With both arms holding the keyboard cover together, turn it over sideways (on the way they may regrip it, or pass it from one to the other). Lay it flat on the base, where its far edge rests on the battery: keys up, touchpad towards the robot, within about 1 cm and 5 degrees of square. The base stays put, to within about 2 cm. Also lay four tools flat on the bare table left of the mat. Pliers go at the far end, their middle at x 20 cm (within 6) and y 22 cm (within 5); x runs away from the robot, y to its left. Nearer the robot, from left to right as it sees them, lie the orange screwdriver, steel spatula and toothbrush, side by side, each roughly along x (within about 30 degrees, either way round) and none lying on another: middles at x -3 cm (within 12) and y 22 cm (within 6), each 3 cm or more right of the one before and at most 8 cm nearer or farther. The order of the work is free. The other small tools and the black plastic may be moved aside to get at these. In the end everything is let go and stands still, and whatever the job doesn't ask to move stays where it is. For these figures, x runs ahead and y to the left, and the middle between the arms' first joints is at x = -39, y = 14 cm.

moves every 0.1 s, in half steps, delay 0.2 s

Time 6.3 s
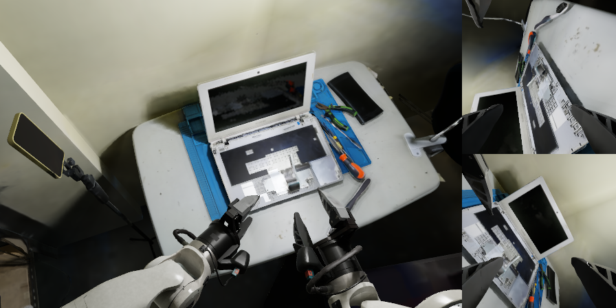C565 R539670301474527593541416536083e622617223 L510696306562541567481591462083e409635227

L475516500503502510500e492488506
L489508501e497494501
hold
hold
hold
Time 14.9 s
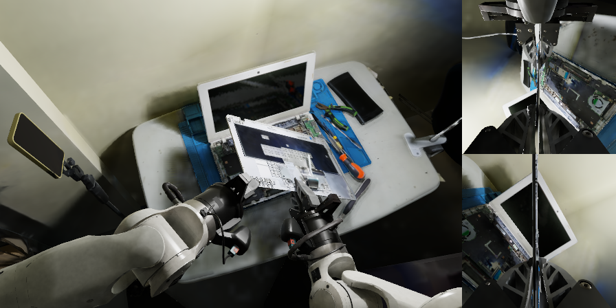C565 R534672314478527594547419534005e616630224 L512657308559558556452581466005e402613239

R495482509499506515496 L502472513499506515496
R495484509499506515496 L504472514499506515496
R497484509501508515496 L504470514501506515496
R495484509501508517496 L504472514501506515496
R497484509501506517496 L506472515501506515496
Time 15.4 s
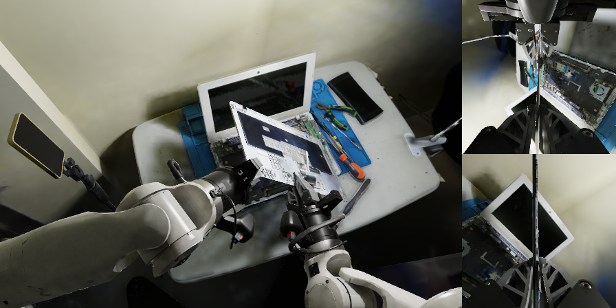C565 R533668316480524595559426532005e613632221 L512650311553566553440574469005e404607247

R497486508500506513496 L504476512500506513496
R497486508499506515496 L505476510500506513496
R496486507501506517496 L506476513501506517496
R497484509501508517496 L508472513502506518496
R495484509500508519496 L506472515501506517496
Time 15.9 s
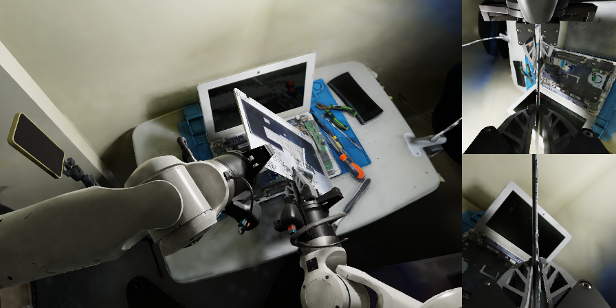C565 R532665317482522596571435528005e610635218 L513644313547573550429565472005e408601254

R498490506501504511496 L503482510501504511496
R497490508500504513496 L505482510501504511496
R495490509500506519496 L508480513501506517496
R494486511501508522496 L510474514501508522496
R495490509501506517496 L507480511501506517496
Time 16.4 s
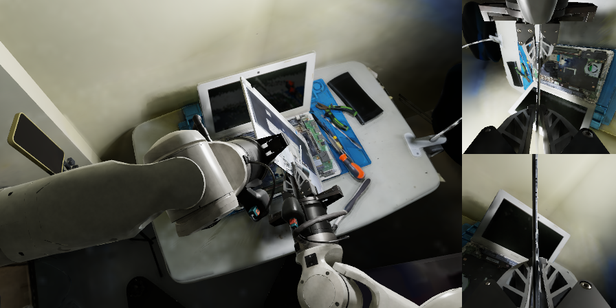C565 R530662319484519597580446525005e606638216 L515639316539579548419554476005e414594261

R495490509501508517496 L509480511501506517496
R494490511500508523496 L513480513501506522496
R494490511500508523496 L514480513502506524496
R494492511502508526496 L516482514502508526496
R492494512502510530496 L516484514500508530496e561428519
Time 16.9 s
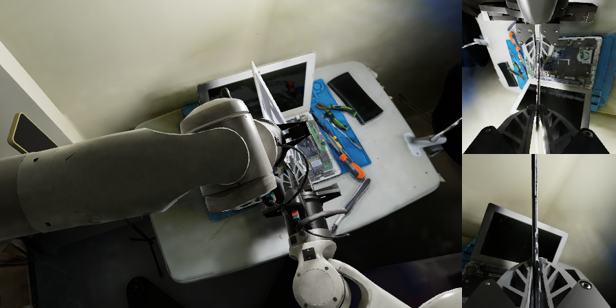C565 R529659321487516598591462519005e601642213 L518634319526584547409538482005e424584268

R492498510500508523496 L513488513500506523496e550428509
R492498512502506526496 L514492513502506524496
R492502512502508532496 L519496513504508531496
R495502509501506522496 L513496511503506522496e555446500
R492504510501506522496 L511502510501504522496e559440493
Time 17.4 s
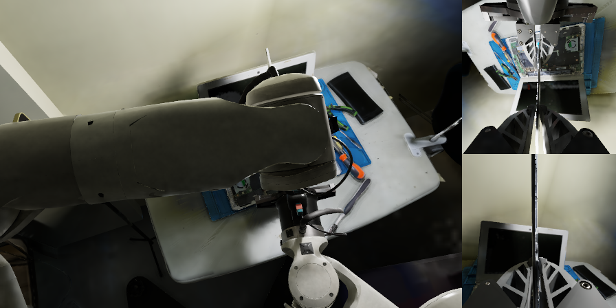C565 R527658324490511599598486511005e594646211 L523631321508588547402515489005e439571273

R489506513502508530496 L515504511502506530496
R491506508501504522496 L511502510503504522496
R495502502500500506496 L502500505501500509531e526476492
L497498503499498502531e510478491
L492500504501498503521
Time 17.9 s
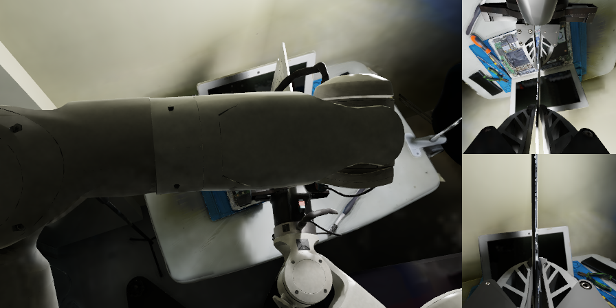C565 R525659326494508599600505506005e588649210 L527631323494587549400496495009e454562273

L492504504
L493502502
L496502501
L496502501
L498490495
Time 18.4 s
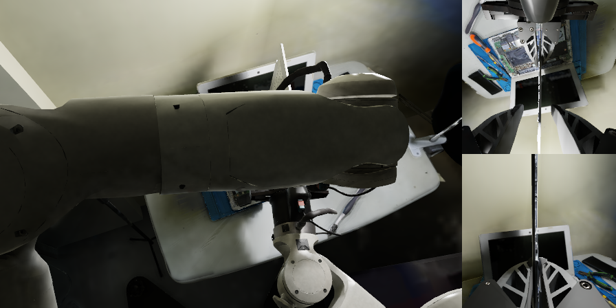C565 R525660326493508599600505506005e588649210 L527631323493587549400495494034e456559272

L501478490
L505472487
L503474484e507452473
L503474484e508446469
L499470489
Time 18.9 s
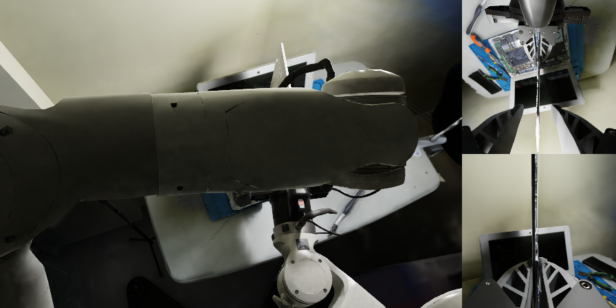C565 R525659326493508599600505506005e588649210 L527628321492587548400495494034e456557271

L503476486
L505474487e504466476
R504500499498500512496 L491488490499500497500e494466475
R508502501494498523496 L475500498499498496500
R515504501494498523496 L471508499
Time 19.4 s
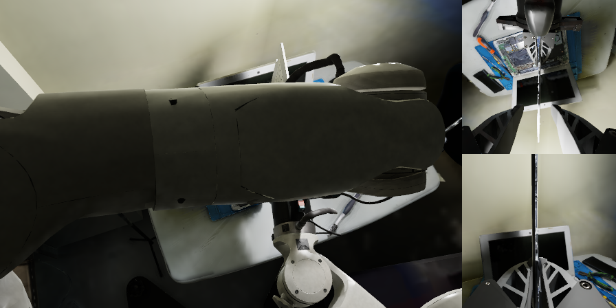C565 R525659326493508599600507507005e588649210 L527621318493587549400495494034e457548265

R515504501495500521496 L473508497498498495500
R515508501494500523496 L473508497
R513506500494498523496 L473508497499498496500e475488485
R515510501492498523496 L476510496499498496500e476488483
R515512501492498523496 L472506497499498496500
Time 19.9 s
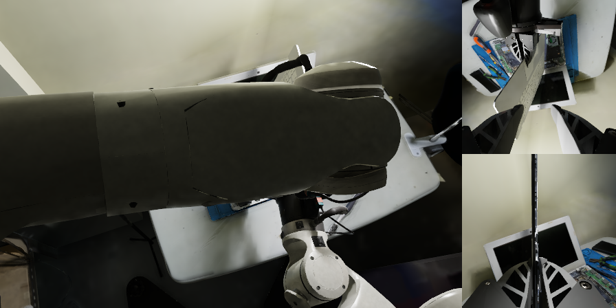C565 R527660326489511599595530507005e590647207 L520623317495588547400499492034e449546263

R515512501494500523496 L472506495498498495500
R513514500494500523496 L472506497498498495500
R513520500492498523496 L474508495
R513522500491498520496 L474508495499498496500
R515524501491500520496 L475508494498498495500
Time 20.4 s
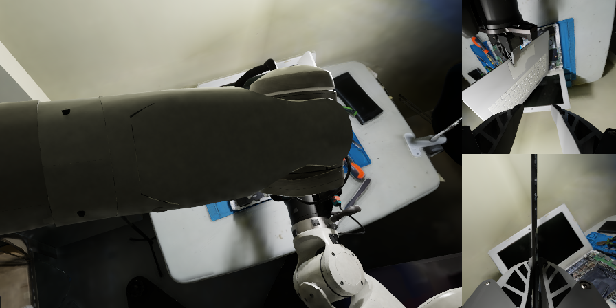C565 R530663327485514598585553506005e592644206 L513624317498589546401503490034e442545260

R512526502490500522496 L472508495498498495500
R512526502490500522496 L474508495
R513526500492500523496 L475508494498498495500
R515530501490500522496 L475508494498498495500
R515532501490500522496 L473506493498498495500
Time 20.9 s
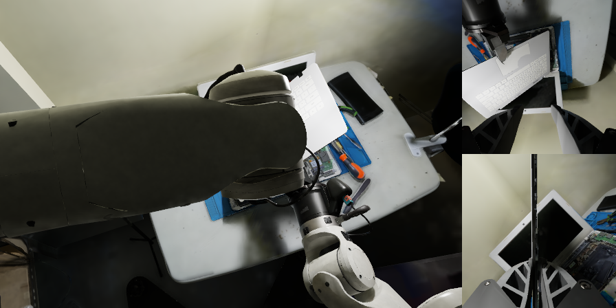C565 R532668327480518596571570501005e593643204 L506626315501589545401507488034e434546257

R513530500490500522496 L473506491
R513534500489502520496 L473506493499498496500
R510532501491502520496 L475506494
R510532501490500522496 L475506494498498495500
R510532501489500520496 L475506492498498495500
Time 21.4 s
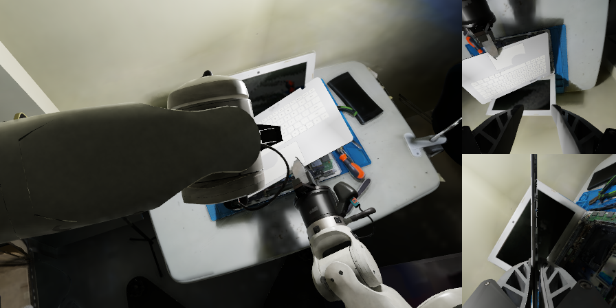C565 R534675327476522595554584494005e593642203 L499627314503590544402511485034e426548254

R513530500490502518496 L473506491498498495500
R510528501492502518496 L475506492
R508528501492502516496 L477506492499500497500
R508526501493502515496 L481506494499500496500
R506522500494500513496 L483504494
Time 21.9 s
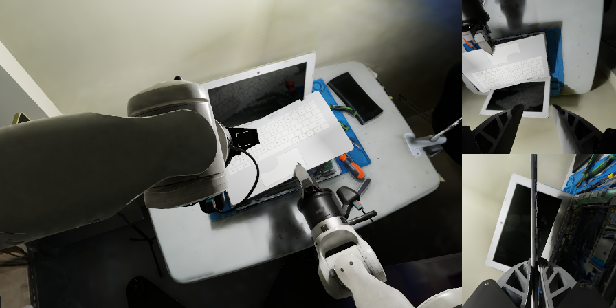C565 R536682327473525593537592487005e592642203 L492628312506590542402514483034e419550249

R506520502494500511496 L485504493499498497500
R506518502494502511496 L487502494
R506516502494502511496 L487502495499500497500
R506514500495500509496 L487502495
R506514500497500508496 L489502496499498497500
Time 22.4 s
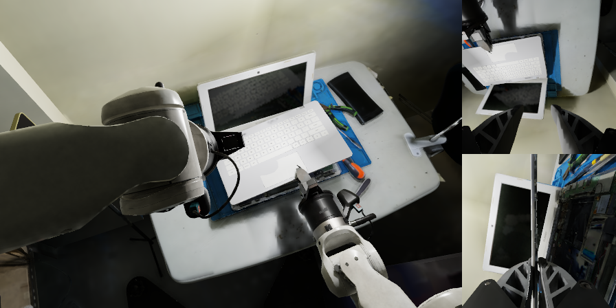C565 R537687327471527592527594481005e591643203 L488629311508591542403517482034e415552246

R504514499497502508496 L491500497
R502510501496502507496 L492500497
R502508501496500505496 L495502496
R504510501496500505496 L495502496501500498500
R504512501498500506496 L492500497
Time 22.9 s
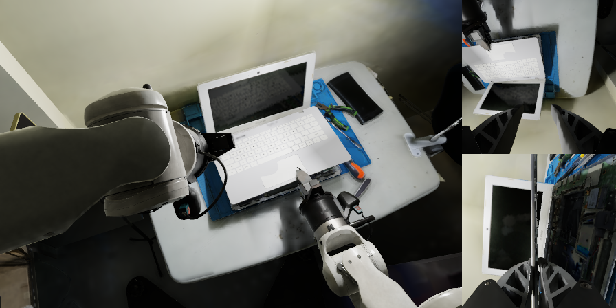C565 R537690327470528591520595478005e590644203 L485629310509591541403518481034e412553244

R504510501498500506496 L492500497
R504510499496502507496 L492500497499500497500
R504510499496502507496 L492500497
R504512499496500505496 L492502497
R504510501498500506496 L493502496
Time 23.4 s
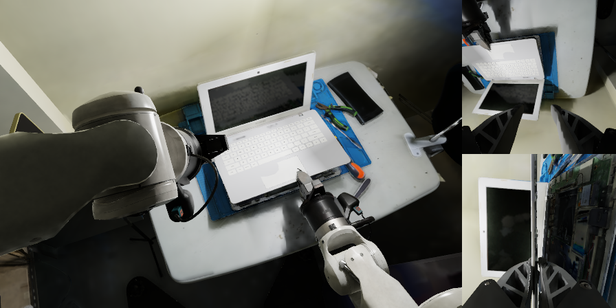C565 R538692328469529591515596475005e589644203 L483629309510591541404519481034e410554242

R504508501498500506496 L493500496501500498500
R504510501496500505496 L492500497
R504506501 L496500499
R502504501
hold
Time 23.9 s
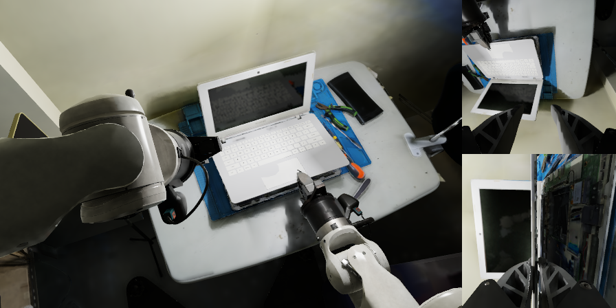C565 R538694328468529590511596473005e589645203 L481629309511591541404520480034e408555240

hold
L496498499499500497500e495502496
L482494496497496497500e484510484
L464490494498490495500e472520471
L448484491497486490500e460532455
L434484484496484488500e453542440
L423484478496480486500e451552426
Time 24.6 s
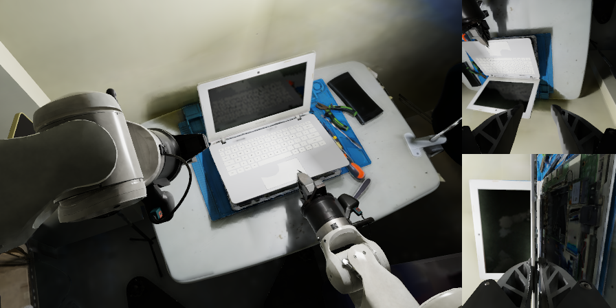C565 R538694328468530590510595472005e589645203 L475628308512591540406523475034e404559235

L415486469494480485500e455560415
L410490461495478484500e460566406
L409494456495476484500e471572399
L412500449495478484500e482576399
L416504444497478484500e496576395
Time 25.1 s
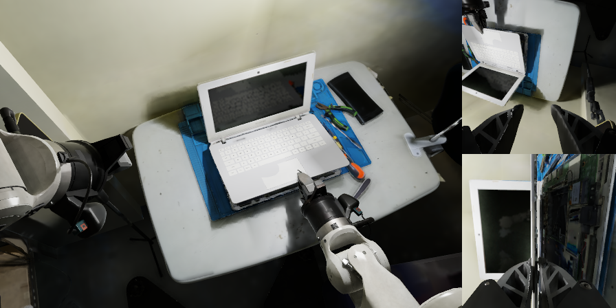C565 R538694328468530590510595472005e589645203 L453624300516591538416533457034e393574213

L421510439497478484500e507574399
L431514441498480487500e517568406
L440516441498482489500e524560417
L453516446498484489500e528554429
L462514455499486491500e528544444
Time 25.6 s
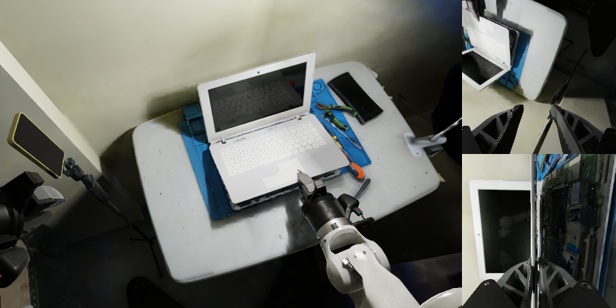C565 R538694328468530590510595472005e589645203 L432627285521590539432542440034e393592188

L475510468499490496500e522530459
L486506480e514518477
L496502492e506506489
hold
hold
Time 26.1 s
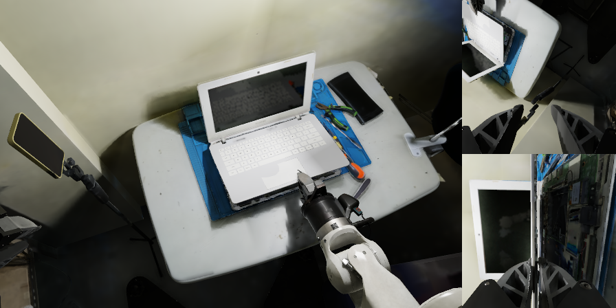C565 R538694328468530590510595472005e589645203 L424630276522589541439545434034e399601176

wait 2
R501508504502500501496
R501516509504500501496
R501522511504500501496
R499524510504500501496
R496516505491500497516
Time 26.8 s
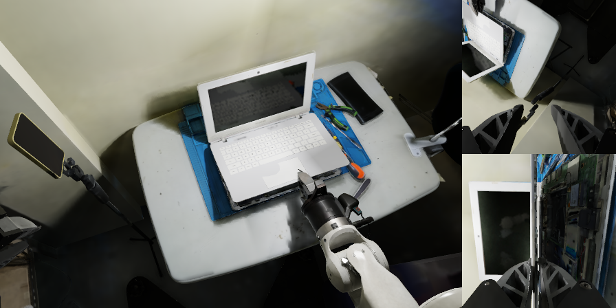C565 R539696329468528591510596474005e588646204 L424630276522589540439545434034e399601176

R496506501477498492516
R497500501477498492527
R501498503480500491517
R499504504480500491522
R498504506479500493515
